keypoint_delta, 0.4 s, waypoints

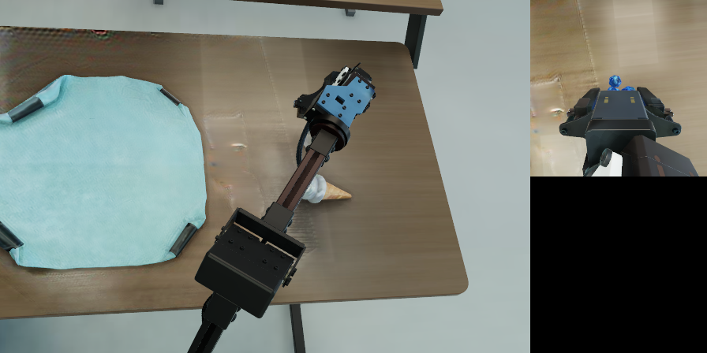R 207 657 457, 1 91 41, 100 0 -1, 46. Camera 743, 16 88 45, 98 -18 0

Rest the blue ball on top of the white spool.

R505510497524500501480500500
